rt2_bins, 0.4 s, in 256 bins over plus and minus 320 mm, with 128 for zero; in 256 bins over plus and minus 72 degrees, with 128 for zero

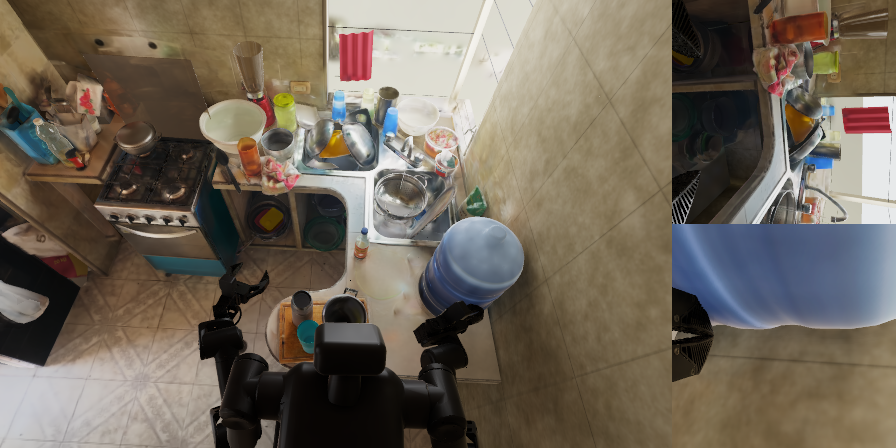R 331 -472 214, 42 -84 -33, -89 -45 1, 0. L 486 333 171, 93 -26 -27, -27 -96 1, 95. Camera -103 27 1383, 55 1 -84, 5 -100 2

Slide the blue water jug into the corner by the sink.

0 125 128 126 128 131 127 255 128 128 128 128 128 128 0
